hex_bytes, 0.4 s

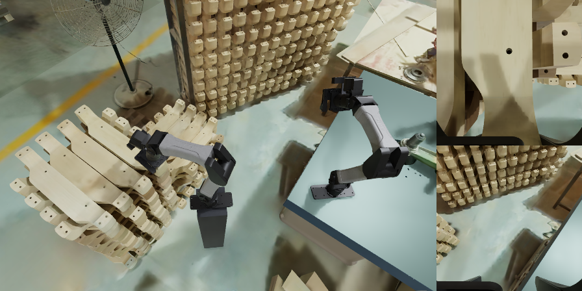R 536 876 775, -4 67 74, 100 -1 7, 74. L -255 960 501, -31 92 23, 57 -1 82, 60. Camera 1109, 1 84 54, 100 -1 0

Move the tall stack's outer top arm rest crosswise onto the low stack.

8008008008008008000005CC8097177FD7FD804BB3
